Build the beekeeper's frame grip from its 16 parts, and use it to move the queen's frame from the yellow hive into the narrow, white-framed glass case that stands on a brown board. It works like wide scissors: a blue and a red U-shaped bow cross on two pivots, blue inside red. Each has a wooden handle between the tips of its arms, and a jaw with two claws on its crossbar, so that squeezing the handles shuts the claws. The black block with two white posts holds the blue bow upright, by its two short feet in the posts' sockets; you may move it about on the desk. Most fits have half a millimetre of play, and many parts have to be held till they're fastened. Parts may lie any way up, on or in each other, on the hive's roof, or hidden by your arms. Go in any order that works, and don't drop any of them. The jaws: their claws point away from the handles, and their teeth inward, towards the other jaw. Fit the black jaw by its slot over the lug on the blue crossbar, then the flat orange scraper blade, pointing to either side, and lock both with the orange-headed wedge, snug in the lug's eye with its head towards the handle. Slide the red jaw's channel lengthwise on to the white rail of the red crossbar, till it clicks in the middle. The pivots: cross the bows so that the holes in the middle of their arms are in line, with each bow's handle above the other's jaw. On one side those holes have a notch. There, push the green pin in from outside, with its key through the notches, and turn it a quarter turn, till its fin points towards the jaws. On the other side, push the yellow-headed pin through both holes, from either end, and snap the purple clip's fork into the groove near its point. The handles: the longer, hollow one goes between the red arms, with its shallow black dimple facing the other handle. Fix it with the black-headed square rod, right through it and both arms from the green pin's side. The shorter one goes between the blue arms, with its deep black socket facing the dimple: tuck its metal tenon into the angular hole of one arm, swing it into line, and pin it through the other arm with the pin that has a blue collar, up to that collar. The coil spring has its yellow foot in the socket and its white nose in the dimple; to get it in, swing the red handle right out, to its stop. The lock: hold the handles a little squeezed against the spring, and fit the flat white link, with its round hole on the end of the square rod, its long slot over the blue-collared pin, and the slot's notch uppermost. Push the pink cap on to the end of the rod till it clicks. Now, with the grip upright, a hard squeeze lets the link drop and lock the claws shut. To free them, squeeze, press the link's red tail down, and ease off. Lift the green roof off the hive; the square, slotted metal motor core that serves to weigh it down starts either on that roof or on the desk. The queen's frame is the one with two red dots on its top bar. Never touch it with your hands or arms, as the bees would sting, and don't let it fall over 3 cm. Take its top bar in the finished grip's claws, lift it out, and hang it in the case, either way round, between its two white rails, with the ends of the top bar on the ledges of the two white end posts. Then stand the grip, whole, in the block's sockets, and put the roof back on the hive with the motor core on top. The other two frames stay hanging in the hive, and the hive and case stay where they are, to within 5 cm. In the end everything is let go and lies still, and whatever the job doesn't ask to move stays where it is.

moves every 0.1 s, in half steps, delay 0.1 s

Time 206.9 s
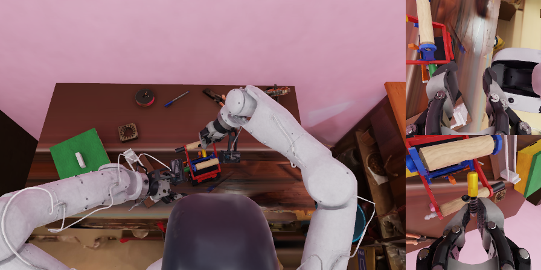C564 R503731350456588483416453472009e579658297 L492728313576563516520501402034e410626264

R495516498504488500492
R494514496504488500492
R495514498504488500492
R495512498504488498492
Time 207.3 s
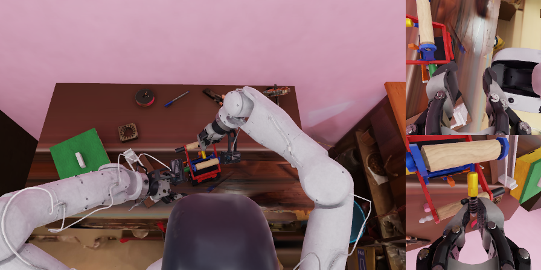C564 R501734349458589482419454464009e577659298 L492728313576563516520501402034e410626264

R497508499502494499492
hold
hold
hold
